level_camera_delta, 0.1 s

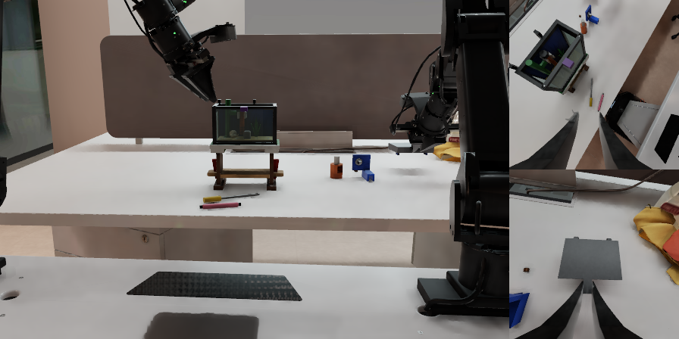R 384 201 1061, -4 72 69, 100 0 6, 12. L -85 59 837, 48 84 23, 46 -2 -89, 30. Camera 264, 0 23 97, 100 0 0

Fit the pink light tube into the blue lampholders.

R500490500502500499488 L508544477486518541498
